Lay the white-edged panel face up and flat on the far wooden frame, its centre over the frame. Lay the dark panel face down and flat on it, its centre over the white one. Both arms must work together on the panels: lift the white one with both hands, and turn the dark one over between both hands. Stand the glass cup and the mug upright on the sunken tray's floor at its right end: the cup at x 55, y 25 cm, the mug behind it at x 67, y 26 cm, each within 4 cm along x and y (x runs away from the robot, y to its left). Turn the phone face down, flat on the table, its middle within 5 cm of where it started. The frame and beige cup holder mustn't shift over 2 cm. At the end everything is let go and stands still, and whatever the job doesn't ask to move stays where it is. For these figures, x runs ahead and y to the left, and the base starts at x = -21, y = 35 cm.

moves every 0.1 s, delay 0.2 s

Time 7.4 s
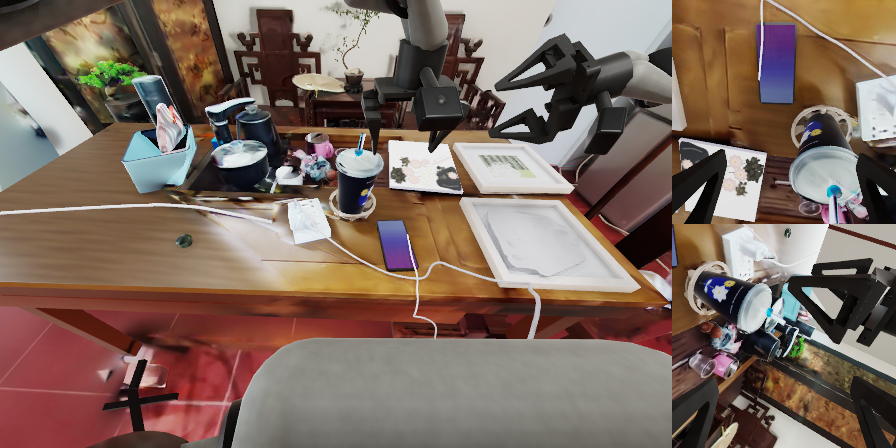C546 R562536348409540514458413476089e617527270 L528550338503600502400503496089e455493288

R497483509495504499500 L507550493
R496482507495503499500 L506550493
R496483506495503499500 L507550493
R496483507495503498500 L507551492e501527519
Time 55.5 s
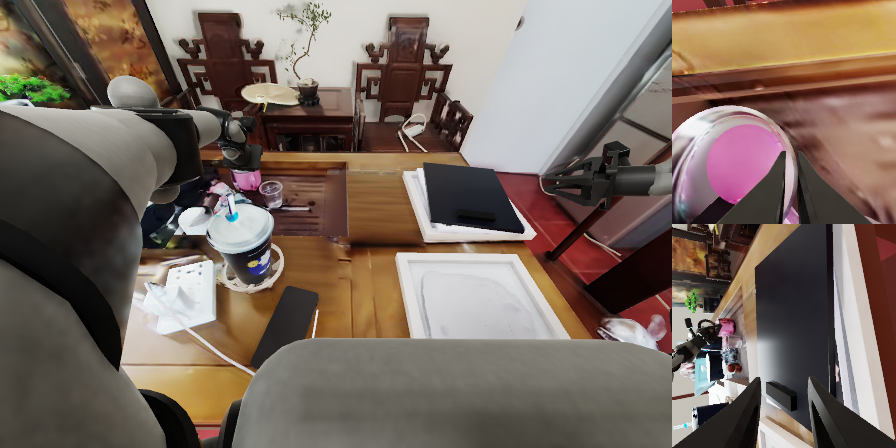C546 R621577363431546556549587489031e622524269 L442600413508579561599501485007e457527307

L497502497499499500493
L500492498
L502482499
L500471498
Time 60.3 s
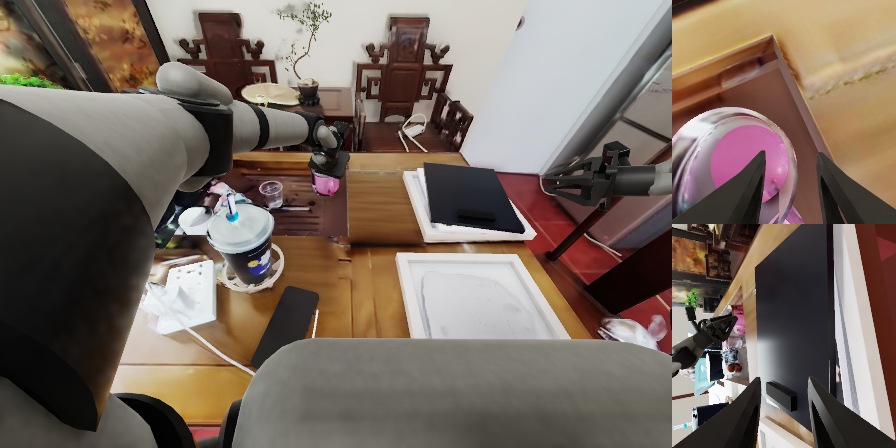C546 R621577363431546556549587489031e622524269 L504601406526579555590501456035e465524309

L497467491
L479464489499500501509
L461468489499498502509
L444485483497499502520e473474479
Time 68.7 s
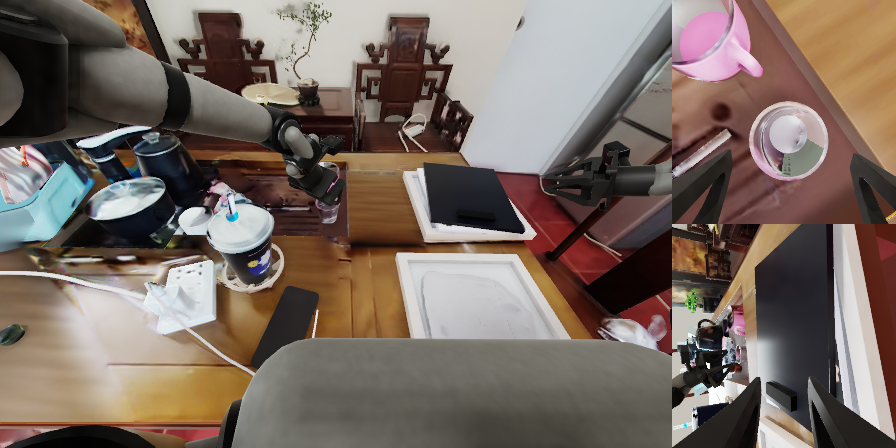C546 R621577363431546556549587489031e622524269 L496593372528588539580501441081e448503292

L493460487
L498483496
L504498497
L505499497
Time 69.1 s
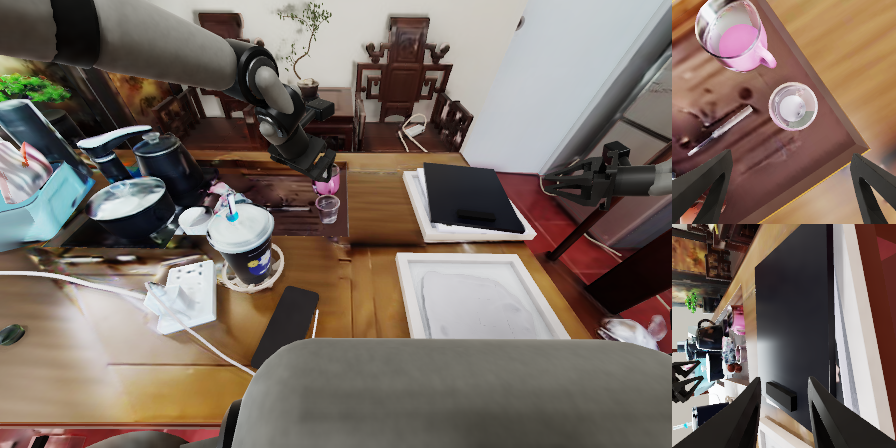C546 R621577363431546556549587489031e622524269 L491573366527587541581503441081e445492280

L505499497
L504499497
L503499498
L502499499
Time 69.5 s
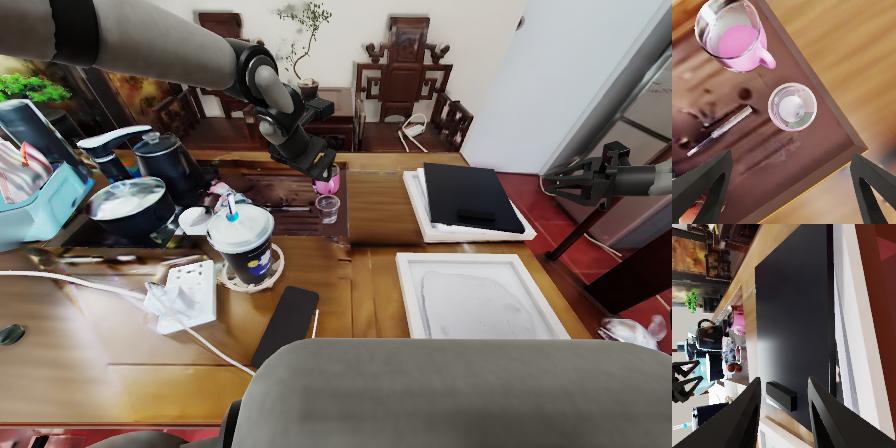C546 R621577363431546556549587489031e622524269 L491573366527587541581502441081e445492280

hold
hold
hold
hold
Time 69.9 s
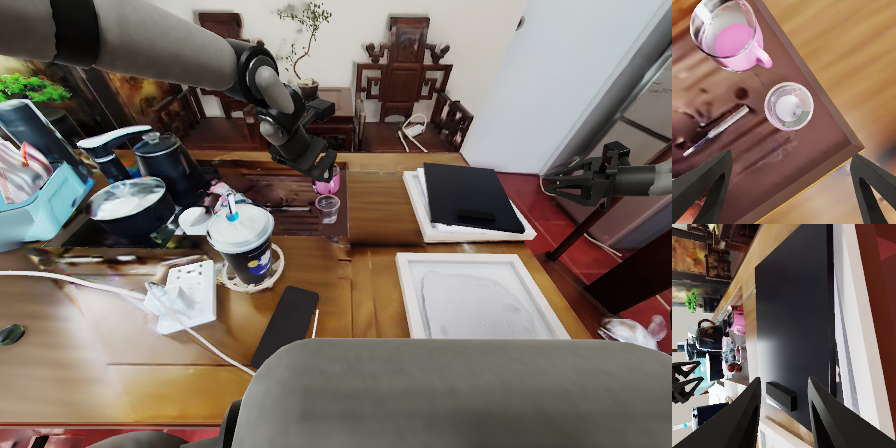C546 R621577363431546556549587489031e622524269 L492574366528587540581501441081e445492280

hold
hold
hold
hold
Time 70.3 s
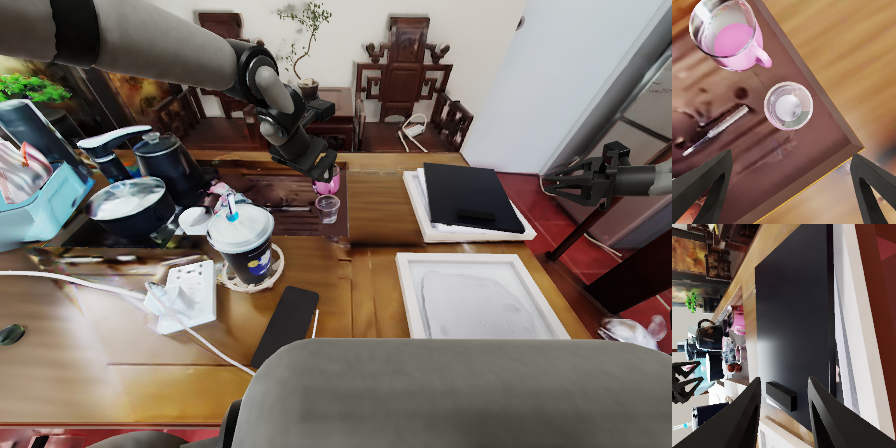C546 R621577363431546556549587489031e622524269 L492574365528587540581501441081e445492280

hold
hold
hold
hold
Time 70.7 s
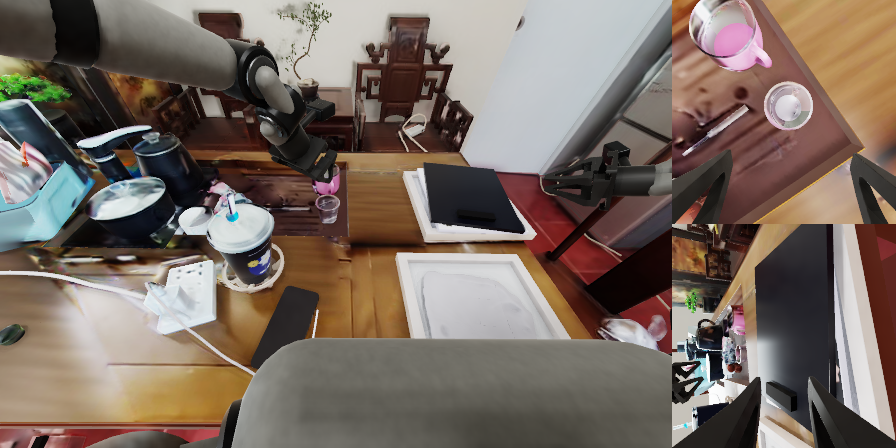C546 R621577363431546556549587489031e622524269 L492574365528587540581501441081e445492280

done
